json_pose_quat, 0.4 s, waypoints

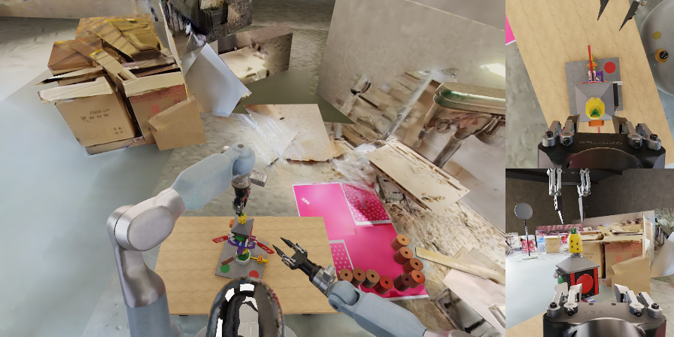R 413 -134 710, 71 70 -8, 69 -72 -6, 48. L 499 17 820, 1 -1 -100, -93 36 -1, 48. Camera -59 1 1676, 68 -3 -74, -1 -100 2
{"right": {"position": [0.413, -0.134, 0.710], "rotation": [0.275, -0.688, -0.255, -0.621], "gripper": 0.048}, "left": {"position": [0.499, 0.017, 0.820], "rotation": [0.004, -0.567, 0.823, -0.006], "gripper": 0.048}}

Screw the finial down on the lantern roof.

{"right": {"position": [0.411, -0.159, 0.704], "rotation": [0.287, -0.676, -0.264, -0.626]}, "left": {"position": [0.499, 0.016, 0.821], "rotation": [0.002, -0.569, 0.823, -0.007]}}
